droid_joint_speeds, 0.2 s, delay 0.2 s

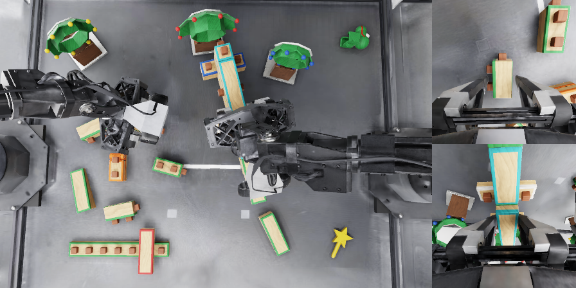R joints -3 9 16 -33 59 -92, 114 -57 123, 45 13 -88, -27 96 1, 31. L joints 22 2 43 -16 33 49, 95 148 30, -6 -25 -97, -97 23 0, 46. Camera -7 -11 712, 9 -1 -100, 2 -100 1

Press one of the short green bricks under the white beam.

[0.00, 0.00, 0.00, 0.00, 0.00, 0.00, 1.00, 0.01, -0.01, 0.01, -0.03, 0.01, 0.09, 0.28]
